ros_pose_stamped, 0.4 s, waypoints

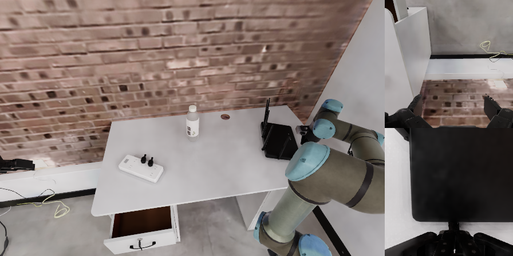R 443 -708 15, 1 5 -100, 95 -32 -1, 1. L 376 529 241, 48 -2 -88, 2 100 -1, 88. Camera -117 -16 817, 72 -12 -69, -16 -99 0
right_pose: {position: {x: 0.4426, y: -0.7075, z: 0.0148}, orientation: {x: -0.812, y: -0.583, z: -0.018, w: 0.016}}
right_gripper: {position: 0.0007}
left_pose: {position: {x: 0.3764, y: 0.5290, z: 0.2408}, orientation: {x: 0.010, y: 0.969, z: -0.006, w: 0.248}}
left_gripper: {position: 0.0876}

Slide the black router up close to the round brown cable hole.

right_pose: {position: {x: 0.4444, y: -0.6928, z: 0.0144}, orientation: {x: -0.825, y: -0.564, z: -0.020, w: 0.015}}
right_gripper: {position: 0.0000}
